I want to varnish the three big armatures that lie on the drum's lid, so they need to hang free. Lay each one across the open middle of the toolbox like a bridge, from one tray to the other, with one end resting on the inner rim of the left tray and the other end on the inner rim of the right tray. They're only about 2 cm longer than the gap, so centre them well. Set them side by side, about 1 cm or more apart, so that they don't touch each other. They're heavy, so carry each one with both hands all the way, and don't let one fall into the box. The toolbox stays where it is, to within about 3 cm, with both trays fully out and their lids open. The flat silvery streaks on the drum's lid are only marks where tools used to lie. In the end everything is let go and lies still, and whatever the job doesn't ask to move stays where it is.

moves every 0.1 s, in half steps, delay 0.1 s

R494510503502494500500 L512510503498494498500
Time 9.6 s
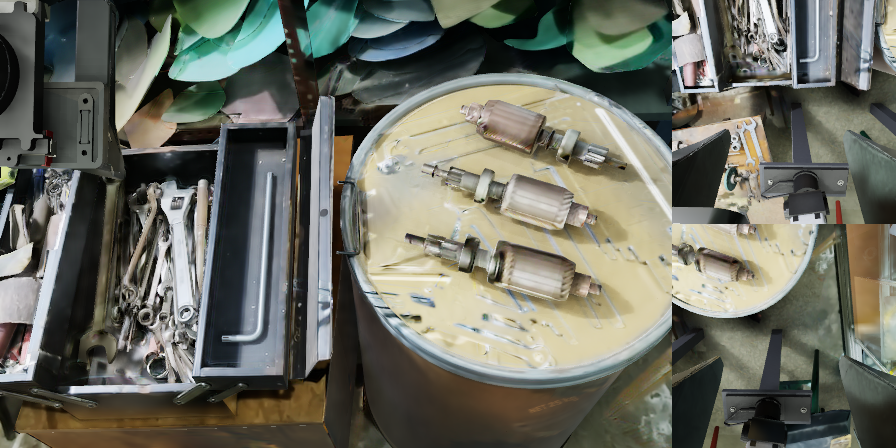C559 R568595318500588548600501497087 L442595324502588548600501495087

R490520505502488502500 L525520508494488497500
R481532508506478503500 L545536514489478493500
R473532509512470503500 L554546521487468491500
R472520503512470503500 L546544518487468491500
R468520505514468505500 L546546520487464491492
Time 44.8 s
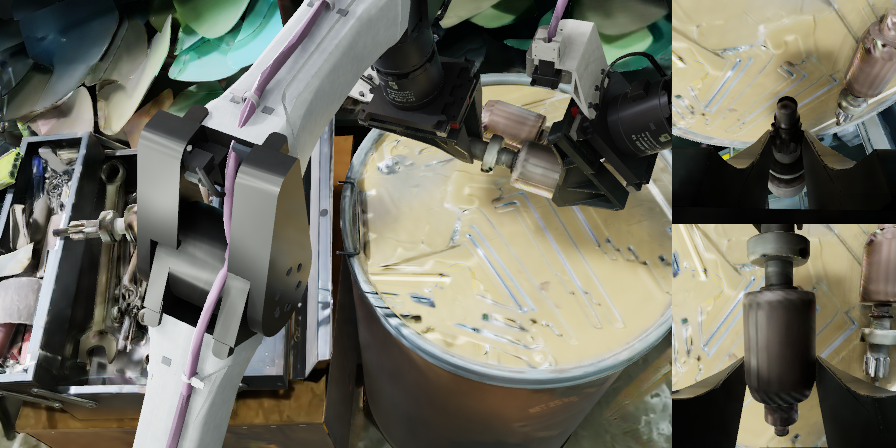C559 R542647350438574527542502591049 L520648361521597508541484590023

L503508494
L503508494
R496502498 L503508494
R496502498 L503508494
R496504498 L503508494
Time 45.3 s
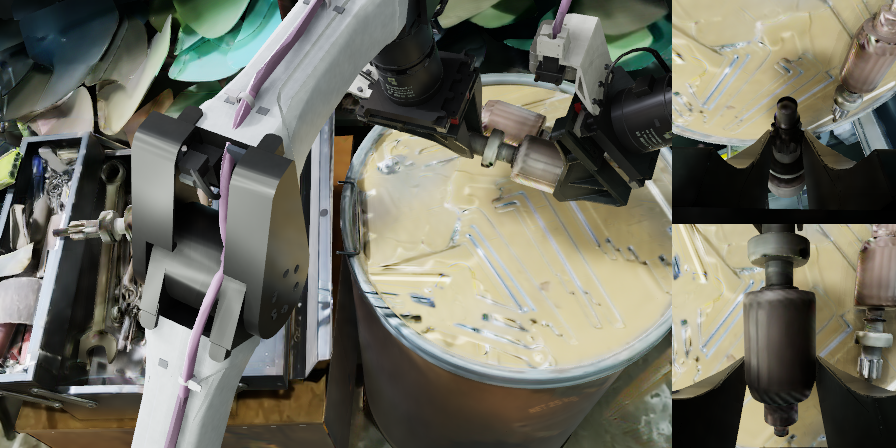C559 R542646351437572528541501591049 L520647361521597508540483590023

R496504498 L503508494
R496504498 L501508494
R496504498 L501508494
R496504498 L503508494
R498504498 L501506494
R498504498 L501506494
L502504496
hold
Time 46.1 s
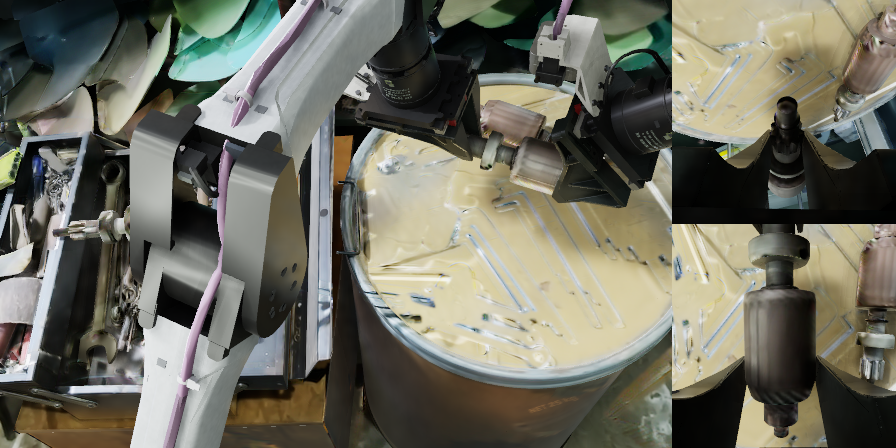C559 R542646350437572528541501591049 L520647360523597507540484590023

hold
hold
R480500500500498500490 L482500496500498502490
R464500497500496500490 L463500491500496502490
R439498494500494500490 L436498486500492502490
R421494491500492500490 L418494484502490500490
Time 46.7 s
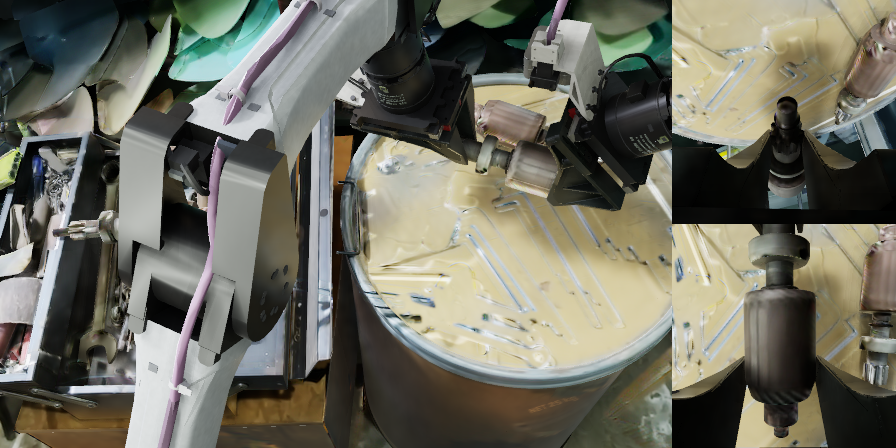C559 R539647350436572527540501592049 L517649360523597507539484591023

R415490490500492498490 L412492480502490500490
R443488491 L442488483
R449486493502498496490 L446488485502496498490
R443488491503498494490 L442490485504496496490
R433488490503496492490 L426490481504494496490
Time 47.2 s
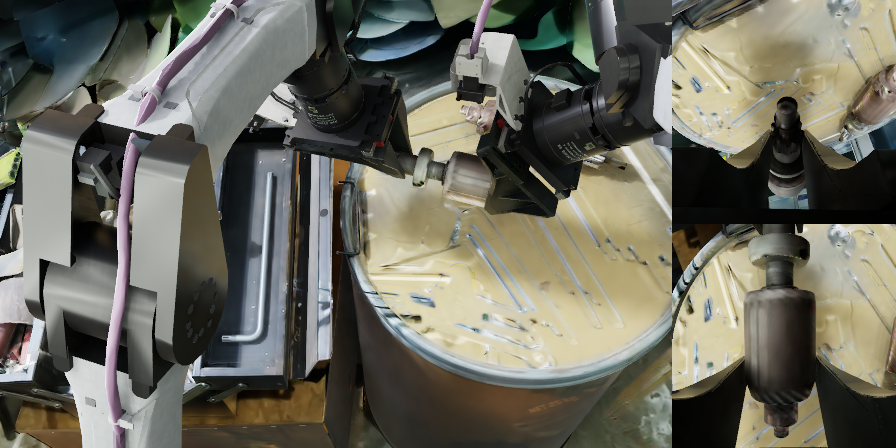C559 R524648349433571521532502595049 L501649357521597509531485594023

R445486491503500492490 L442488483
R447486493503500492490 L444488485504498496490
R445488495505498489490 L441490487503496494490
R433490494505498489490 L430492482503496494490
R448488499505500491490 L445490489504498496490
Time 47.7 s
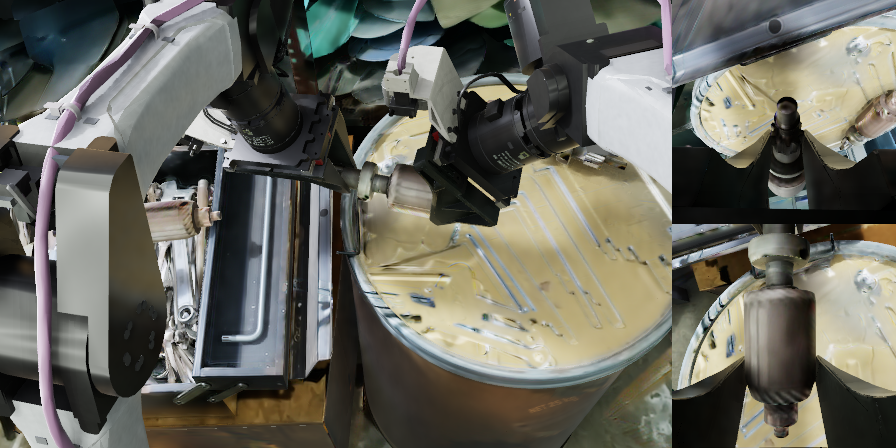C559 R510648346432571517526503596049 L486649353521597510526484595023

R446488503507498491490 L443488491506496495490
R440490504507496489490 L437490492506494495490
R424490505507494489490 L421490489506492495490
R439490514509496491490 L436490498508494497490
R437496516509496491490 L434494500508492497490
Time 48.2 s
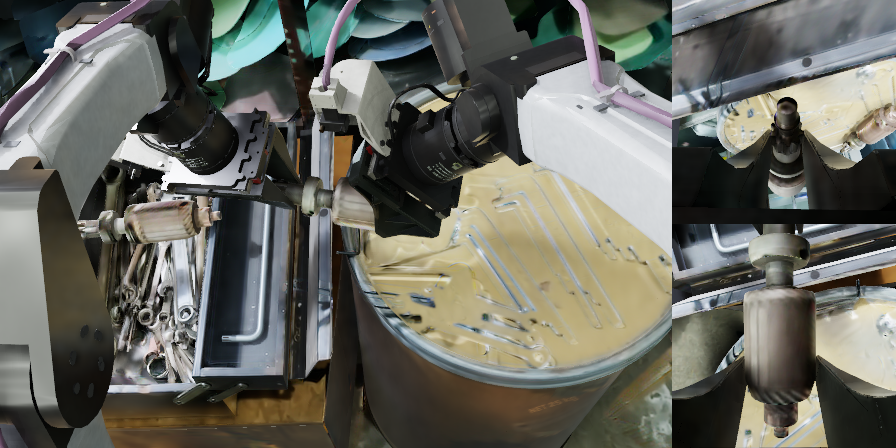C559 R496646343432572514522502598049 L472648348523597512521484596023

R433502512507494489490 L429498497506492497490
R419502510507494491490 L415498492504490498490
R437502512505496491490 L433496496504494500490
R439500510507496491490 L435496494504494500490
R430502509507494489490 L429496493506492499490
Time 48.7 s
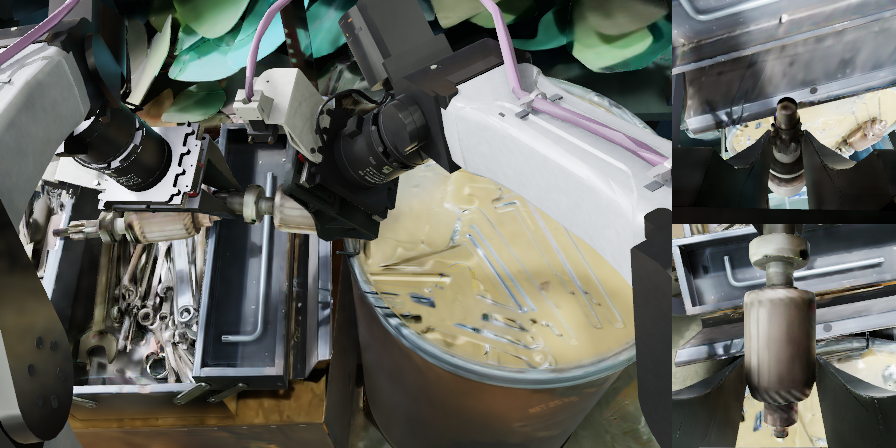C559 R482646342431572511516500599049 L458648346523596514515482597023

R416502506507492489490 L415498488504490500490
R436502508507496491490 L433496492504494500490
R438504508507498489490 L437498492504494500490
R432504506507496489490 L431500490504494500490
R416506506507494489490 L412500486504492500490
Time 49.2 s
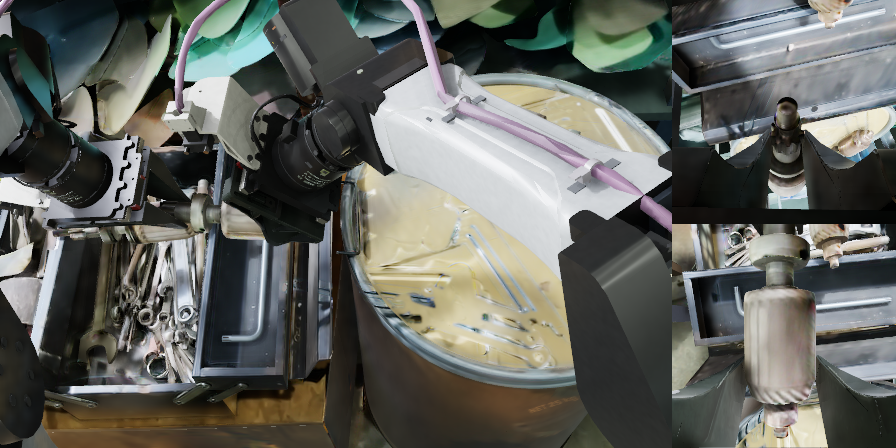C559 R469646341431572507509499600049 L445648344523596517508480598023

R436508504505498491490 L435500490504494500490
R440518504505500489490 L439510492
R438528504505502489490 L435520492502498500490
R424536505507500489490 L423530491502498498490
R444538507505504487490 L443530495
